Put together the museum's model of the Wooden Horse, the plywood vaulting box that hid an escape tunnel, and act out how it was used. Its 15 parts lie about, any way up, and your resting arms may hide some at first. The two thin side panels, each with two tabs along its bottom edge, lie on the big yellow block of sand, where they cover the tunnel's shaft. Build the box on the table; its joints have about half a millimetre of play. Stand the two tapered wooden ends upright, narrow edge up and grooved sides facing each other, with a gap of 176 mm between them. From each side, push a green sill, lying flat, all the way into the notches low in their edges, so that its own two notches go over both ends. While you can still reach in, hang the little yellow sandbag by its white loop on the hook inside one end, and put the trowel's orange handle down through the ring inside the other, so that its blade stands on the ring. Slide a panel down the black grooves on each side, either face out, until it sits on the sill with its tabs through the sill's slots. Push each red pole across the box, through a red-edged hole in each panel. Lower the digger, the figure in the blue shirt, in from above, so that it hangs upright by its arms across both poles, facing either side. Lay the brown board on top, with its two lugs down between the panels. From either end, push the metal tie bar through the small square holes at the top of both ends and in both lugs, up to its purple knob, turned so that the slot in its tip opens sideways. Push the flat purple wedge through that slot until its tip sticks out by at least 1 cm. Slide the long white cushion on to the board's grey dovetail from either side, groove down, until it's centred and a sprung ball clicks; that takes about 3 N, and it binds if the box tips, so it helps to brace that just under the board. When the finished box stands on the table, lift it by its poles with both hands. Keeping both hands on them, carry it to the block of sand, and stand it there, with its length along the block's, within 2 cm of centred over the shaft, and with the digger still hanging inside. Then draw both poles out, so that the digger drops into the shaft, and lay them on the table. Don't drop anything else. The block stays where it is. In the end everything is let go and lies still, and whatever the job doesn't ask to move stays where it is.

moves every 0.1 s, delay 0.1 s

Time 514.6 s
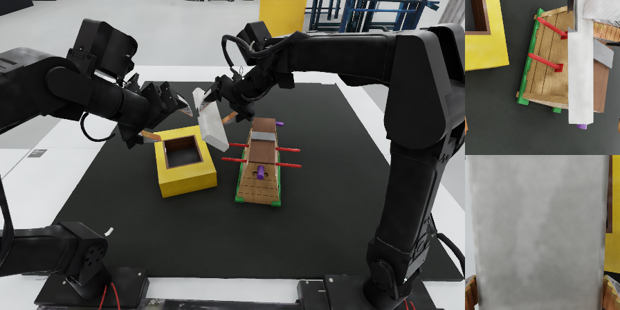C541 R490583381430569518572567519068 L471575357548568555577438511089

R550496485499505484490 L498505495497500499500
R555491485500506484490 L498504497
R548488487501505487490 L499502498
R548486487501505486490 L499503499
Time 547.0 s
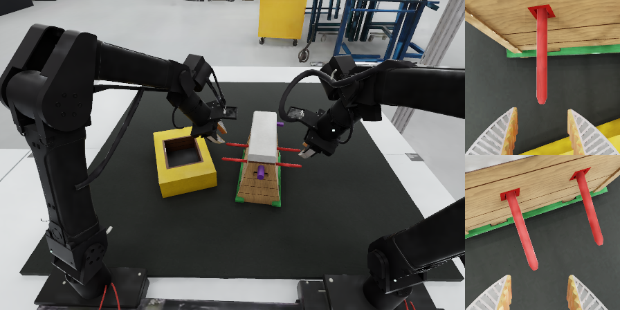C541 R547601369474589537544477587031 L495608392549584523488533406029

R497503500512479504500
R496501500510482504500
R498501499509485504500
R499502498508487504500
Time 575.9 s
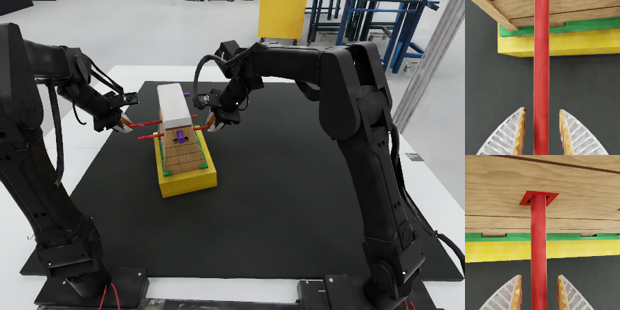C541 R486603397448584516474466590019 L428602397534585542529533410020

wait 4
R502499502 L498501499
R504499503 L497501498500501501500
R506498503 L495501498
R507498504 L494501498
R507498504 L495500498
R507498504 L495500498
R506498503 L495500498
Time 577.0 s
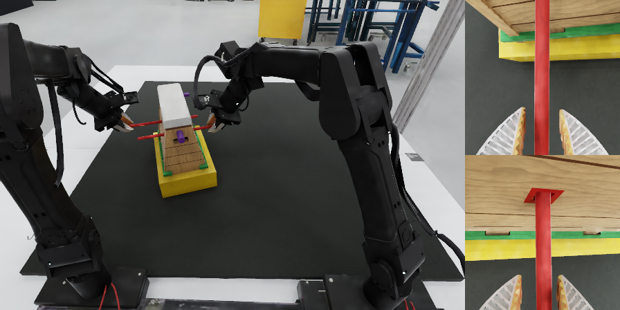C541 R486603396449585516473467591019 L429602397535584542529533410020

R506498503 L496500498
R506498503 L496500498
R506498503 L497500499
R505498503 L498500499
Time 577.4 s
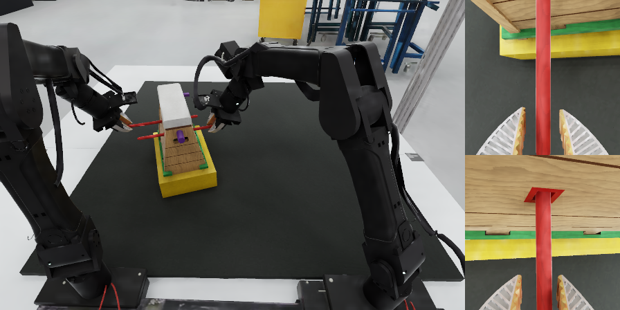C541 R486603396449585516474467591019 L428602397535584542528534410020

R504498502
R502498500
R500498498
R499498498
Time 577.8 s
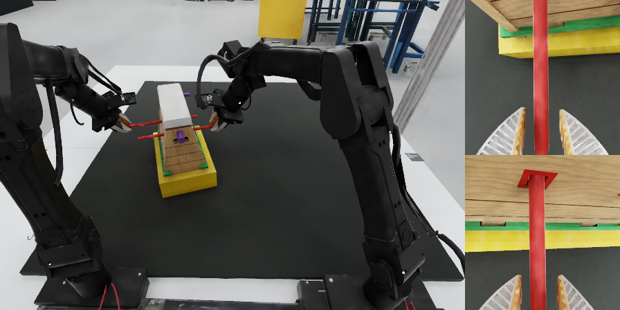C541 R488603398449585516474467591019 L427602396535584542527534410020

R499498498
R499498498
R499498498
R500499499
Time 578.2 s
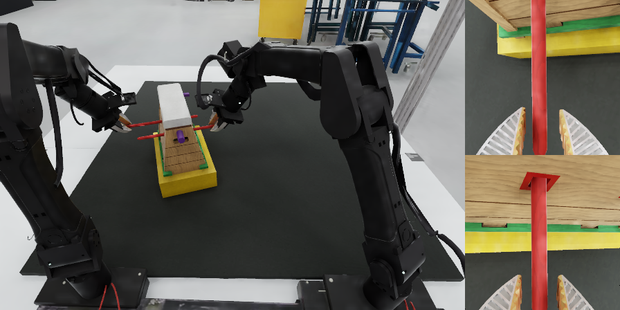C541 R487603397449584516473467590019 L427602396535584541527533410020

hold
hold
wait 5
R500499500500500501495 L500501501500500499495
R500499500500500501495 L500501501500500499495
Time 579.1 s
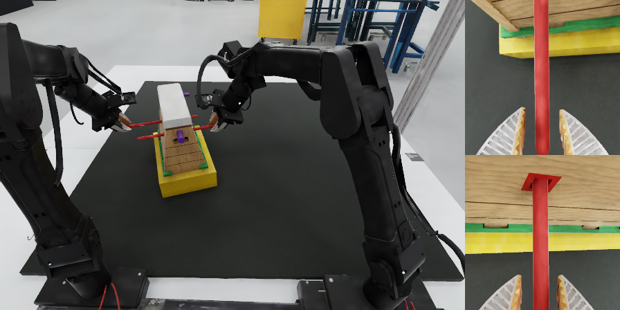C541 R487603397449584515473467591018 L427602396535584542527534410019

R500498500500500501495 L500501500500500500495
R500497501501500501495 L500501500500500500495
R500496501501501501495 L500501500500500500495
R500497502501500501495 L500501500500500500495
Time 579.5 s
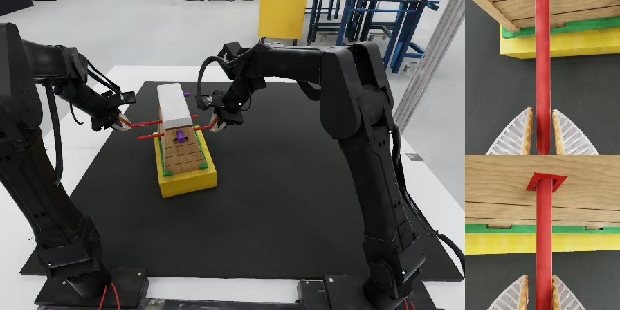C541 R487604396449585515473468591011 L427602397535584542527534410011

R499497502501500501495 L500501500500500500495
R499498501501500500495 L500501500500500500495
R499498501501500500495 L500501500499500500495
R499498501501500500495 L500501500499500500495
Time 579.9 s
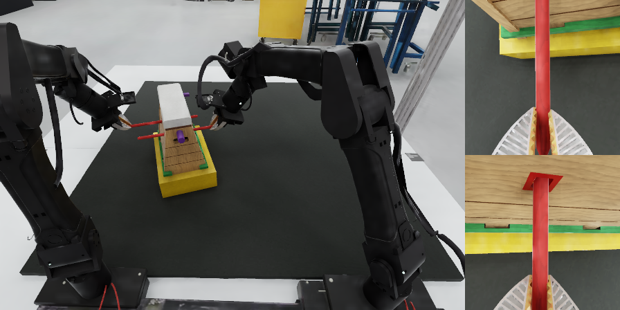C541 R488603397448584515473467591007 L427602396535584542527534410007

R499499501500500500495 L500501500499500500495
R499499501500500500509 L500501501500500500509
R500499500
R503502500 L498501500
R506504499499500498500 L497501499
R511504500 L495501498
R515504501 L494500498
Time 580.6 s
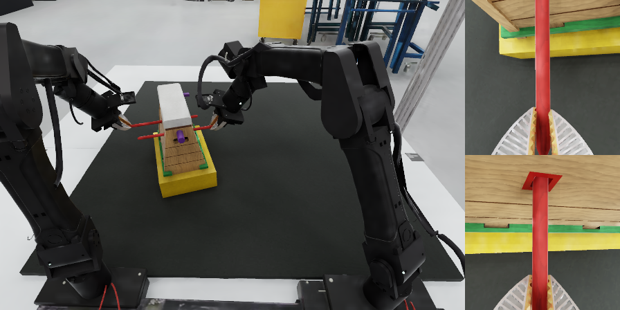C541 R488603397448584515473467591007 L427602396535584542527533410007

R519504502 L493501498
R521505502 L494501499
R518505501 L495501499
R516504501 L496500500
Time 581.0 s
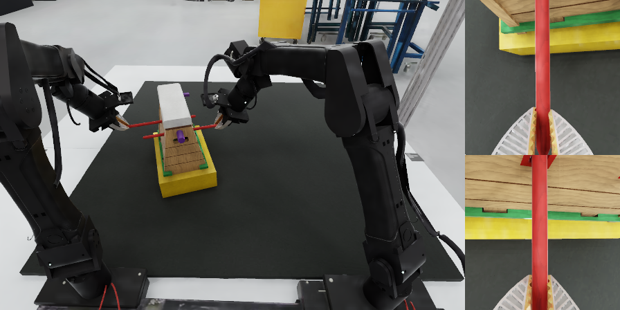C541 R491603398448584516473467590007 L426602396535584542528533410007

R514503501 L496501500
R515503501 L496501500
R514502501 L496501500
R514501502500501499500 L497501500
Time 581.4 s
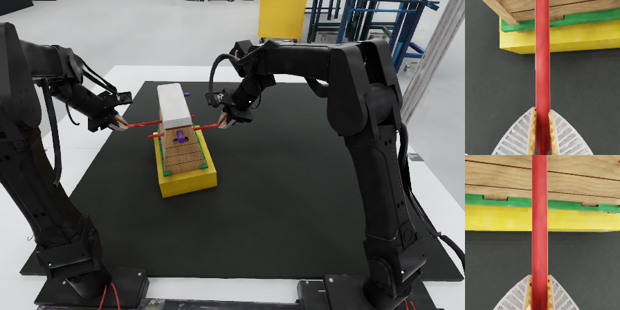C541 R494603399448584515473467590007 L425602396535584542528533410007

R513500502 L497501501
R511500502 L498501500
R507501502
R506501501
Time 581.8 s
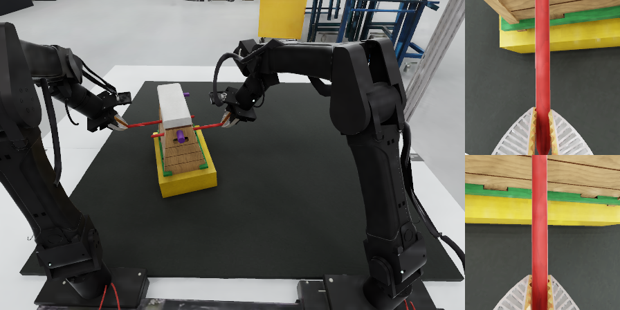C541 R496603400448584515473467590007 L425602396536584542527533410007

R506501501
R506501501
R506501501
R506502501
R506501501
R505502501
R502502500
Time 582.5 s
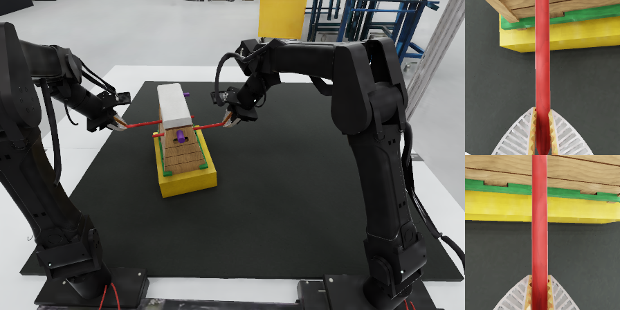C541 R497603400448584515473467590007 L425602396536584542527534410007

R502502500
R501502500
R501502500
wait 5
R503501501 L499501499
R505501501500499500500 L497501499500501499500
R509502502 L494501498
R514501503 L492501497
R514500503 L492500497
R510499502 L494499497
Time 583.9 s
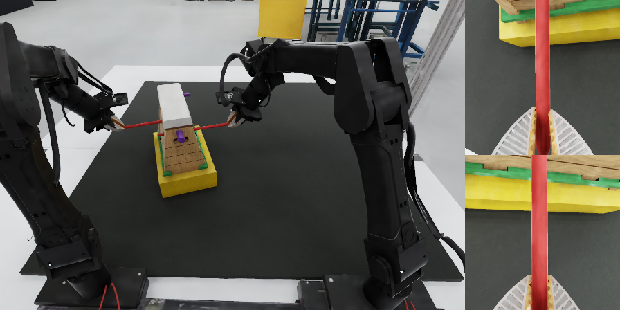C541 R501603401449585516474467591007 L423602395535584542528533410007

R506498500 L495499498
R505498500 L495499498
R505498500 L494499499
R506498501 L494499498
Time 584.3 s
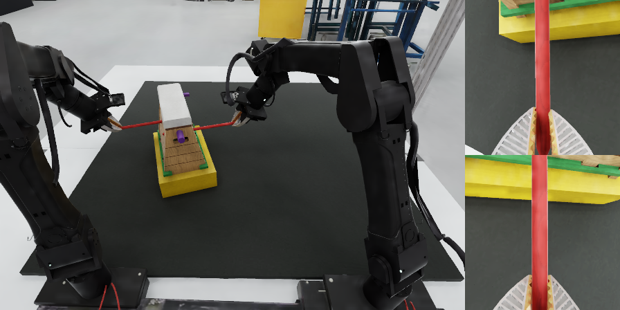C541 R504603402449585516473467591007 L421602394536583542528534410007

R505498501 L495499499
R503498500 L497499500
R500498499 L499498500
R498498498 L500498500
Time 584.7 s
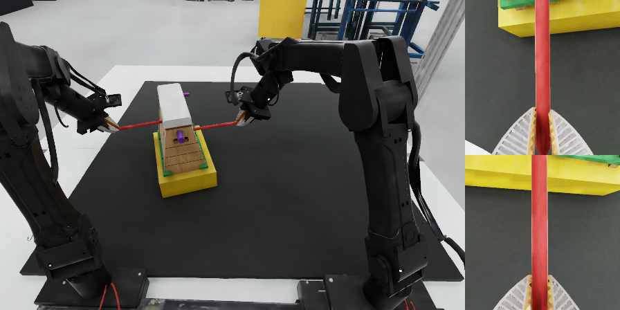C541 R507604403450585516474467591007 L419602394536584542527533410007

R497498498 L500499500
R496498498
R496498498
R496498498
R496498498 L502499501
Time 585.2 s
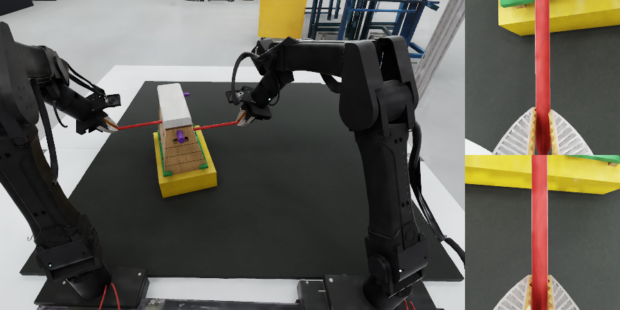C541 R507604403450585516473467591007 L419602394536584542527534410007

R496498498 L502498501
R496498498 L502499500
R496498498 L502499500
R496498498 L502499500
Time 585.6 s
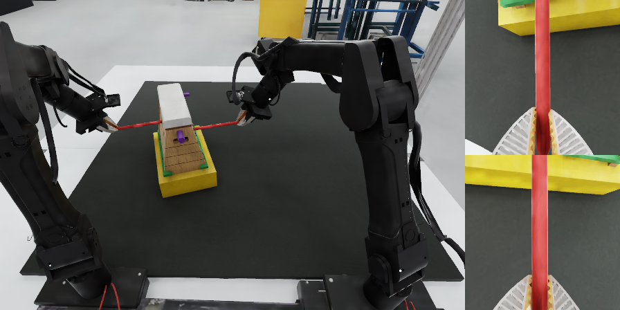C541 R507603403449585516473467591007 L419602394536584541527533410007

R496498498 L502499500
R496498499 L502499500
R497499499 L502499500
R497499499
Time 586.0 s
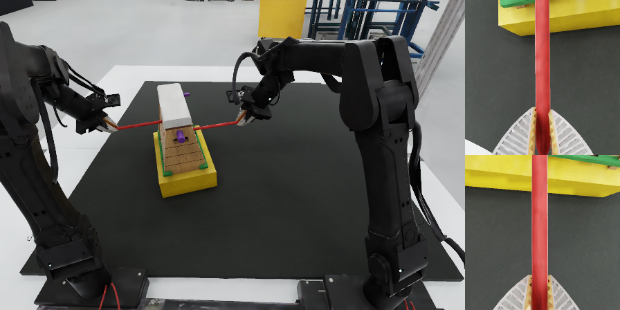C541 R507603403449584516473467590007 L419602394536584541527533410007

R498499499
R498499500
hold
hold
R500499501500500500490 L494499497501500499490
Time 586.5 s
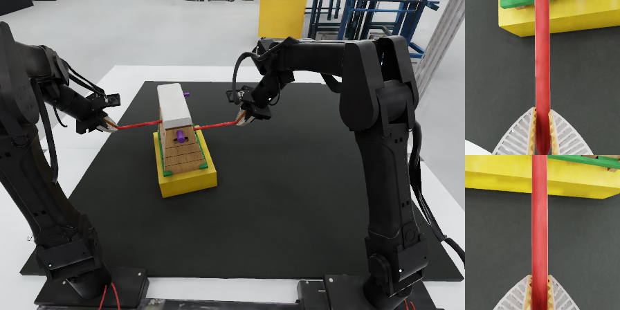C541 R506603403448584515473467590007 L419602394536584542527533410007

L487500493500501499493
L477500489500501500494
L470500487500501500494
L468500487499502500494
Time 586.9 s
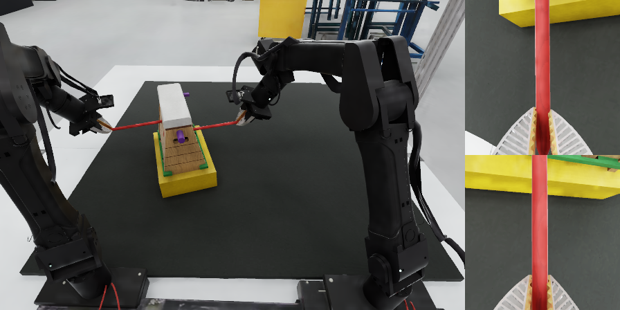C541 R506603403448584515473467590007 L414602392536583542528534410007

L468500488
L470500486498502499494
R499499501 L470500483497500499494
R503500502 L472497474493497497494
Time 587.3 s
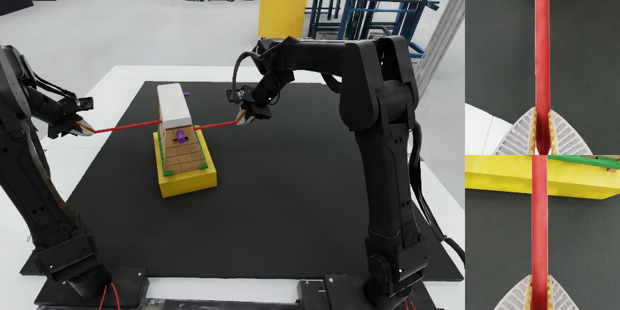C541 R506603403448584515473467590007 L402602389536583543529534410007

R508500503 L475495466489494496494
R508501502 L485498469489495496494
R513501504 L487500465487493495494
R517501505 L486501461486491495494
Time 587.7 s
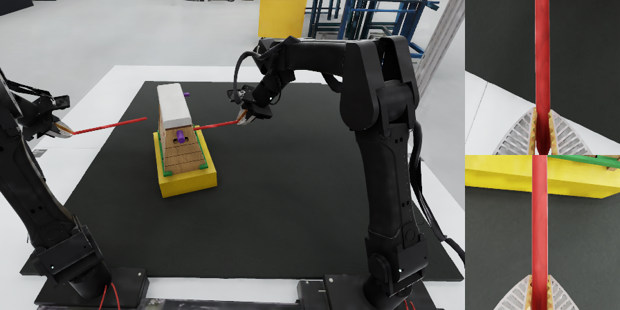C541 R507603403448584515472467590007 L393599382535584542536529412007

R516501504 L487501465487491497494
R517501504 L491516467489493499494
R517501504 L496530469490494500494
R515501503 L499533472491495501494
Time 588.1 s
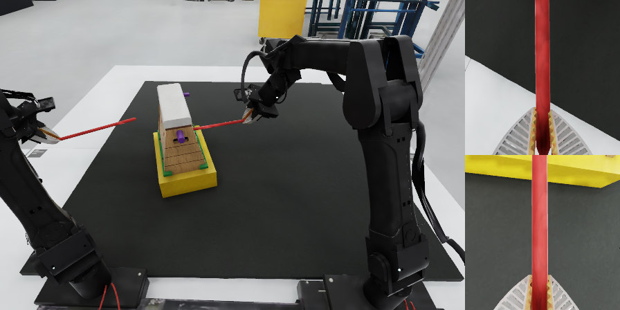C541 R512603405448584515473466590007 L389599374536584540546521414007

R515501503 L499536474493496503494
R514501503 L499535479495497506494
R515501503 L502540478496497506494
R513501502 L499531482497498506494
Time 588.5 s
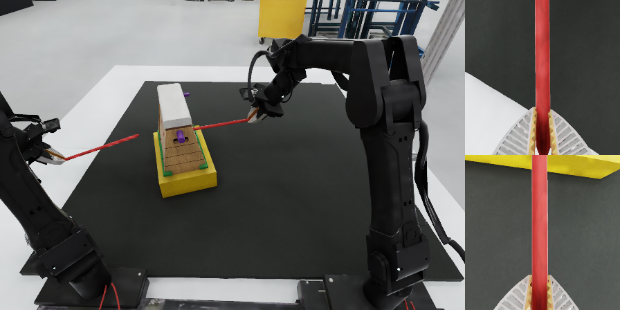C541 R515603406447584515473466590007 L391611368538585536550514414007

R514501503 L498531483497497507494
R515501503 L499533483497497506494
R516501503 L504540478495497505494
R513502502 L501529482495497505494
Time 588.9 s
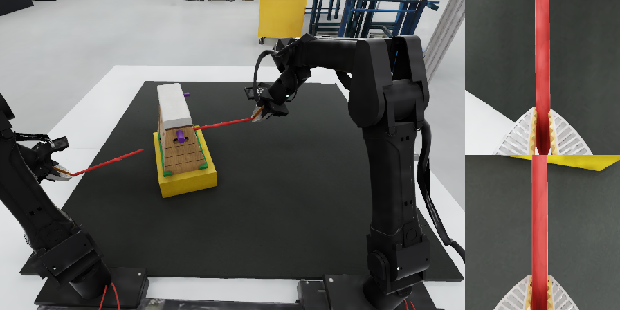C541 R519603407448584516472466590007 L394622363538585536551513415007

R515502502499500499494 L499529484495498505494
R518503503 L499532485495498504494
R525504501495500498494 L502535483494498502494
R529507497492500497494 L502535484493498501494
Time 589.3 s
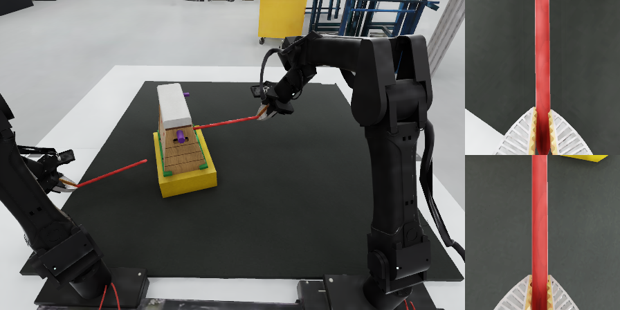C541 R523601408448584517472465589007 L395629361536586536552514416007

R536511494486500495494 L501529487493498501494
R540521489479499493494 L501524487493499501494
R540537492477499493494 L502518487493499501494
R539548492477499493494 L503515487493499500494
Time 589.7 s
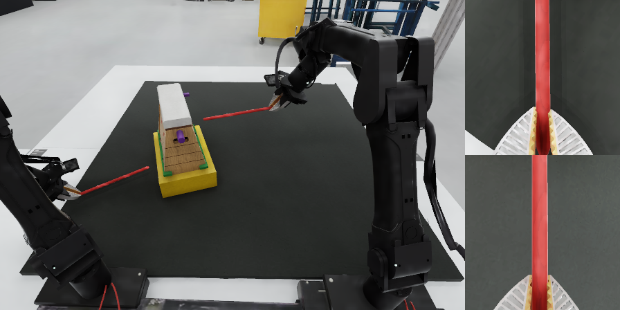C541 R533596412449585515473468591007 L395634360536586536552513416007

R529559490480499494494 L503513486492499500494
R519564491485499495494 L503513486492498500494
R512564493489499496494 L503513486492498500494
R510569493490499496494 L503512486492499500494
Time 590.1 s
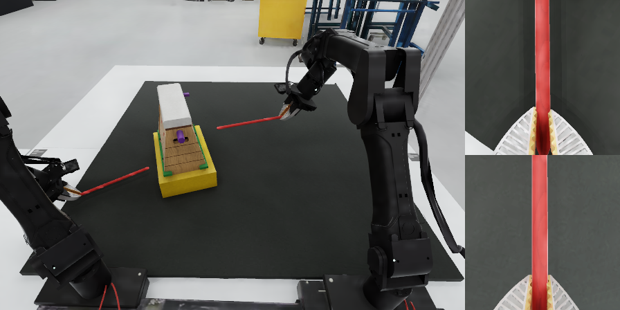C541 R540606412451587505472479594007 L395635360536586536552513416007

R511571496491500496494 L503510488493499500494
R512570496492501496494 L502507492495499500494
R511558495493501496494 L502503495
R510551495493501496494 L501501498
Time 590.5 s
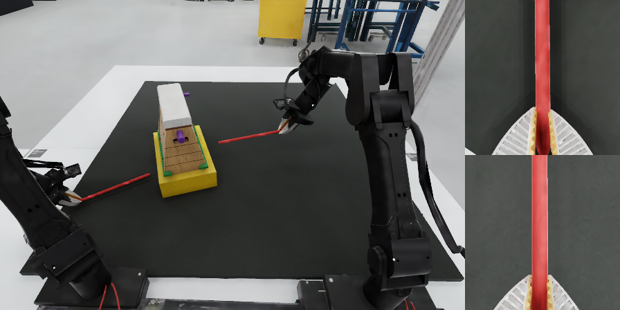C541 R541619411452588501471484594007 L396638357536588531553508415007

R509547494494500496494
R510549491492500496494
R510549488491500496494
R510547488491501496494
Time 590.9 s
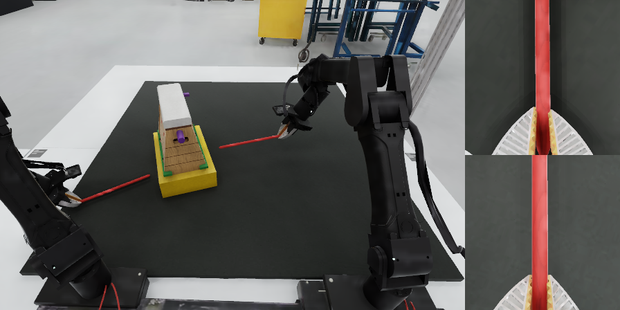C541 R541624413452588501471483594007 L396638356535589530553507416007

R510543487492501496494
R509542487492501496494
R509541487492501496494
R509540487491501496494
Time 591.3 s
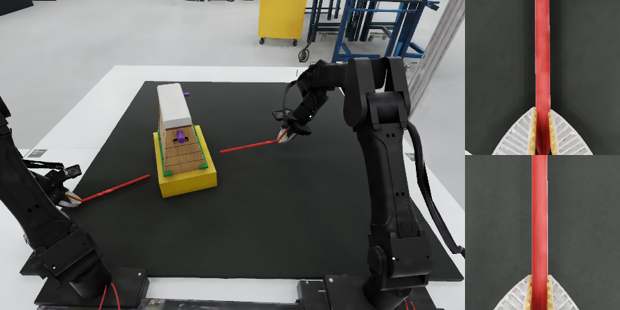C541 R542627412452588501471483594007 L396638356535589530553507416007

R509541486490501496494
R509539485490501496494
R509536485491501496494
R509533486492501496494
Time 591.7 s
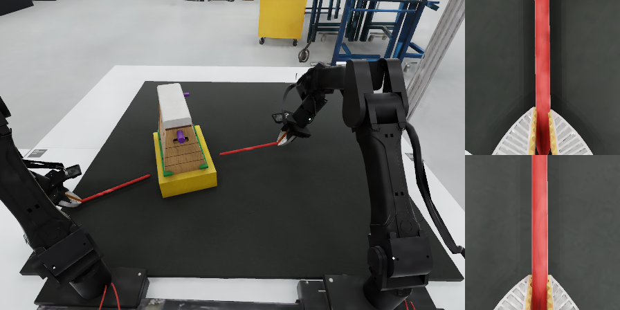C541 R542630412452588500471484594007 L396638356535589530553507416007

R509532486492501496494
R509531486492501496494
R509530486491501496494
R509527487492501496494
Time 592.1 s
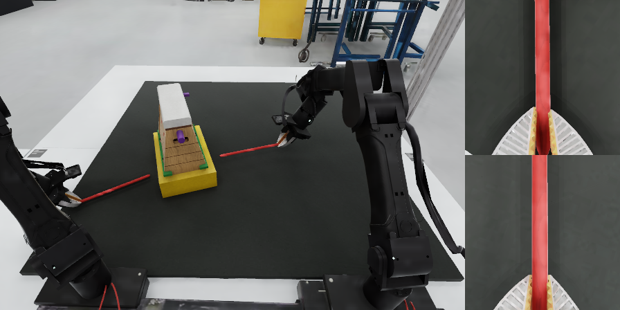C541 R542632411452588499471485595007 L396638356535589530553507416007

R507520491494500496494
R505509494497500497494
R502501499
R500498499
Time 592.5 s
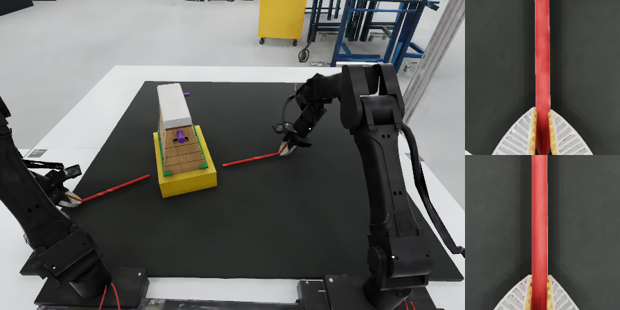C541 R544638409455589494471492595007 L396638356535589530553507416007

R499498499
R499497499
R499497499
R499497499
R499498499
R499498499
R499498499
R499498499
R499498499
R499498500
R499498500
